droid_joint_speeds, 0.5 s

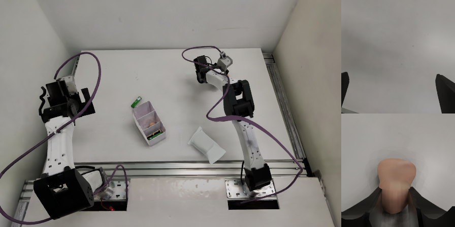R joints 16 150 120 -33 64 59, 571 -265 27, 47 -79 -39, -86 -51 2, 26. L joints 19 63 54 -37 0 1, 280 402 188, 65 23 -73, 31 -95 -3, 90. Camera -175 21 939, 50 0 -86, -1 -100 -1

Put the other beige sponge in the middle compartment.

[0.00, -0.15, 0.29, -0.69, -0.34, 0.16, 1.00, 0.00, 0.00, 0.00, 0.00, 0.00, 0.00, 0.01]
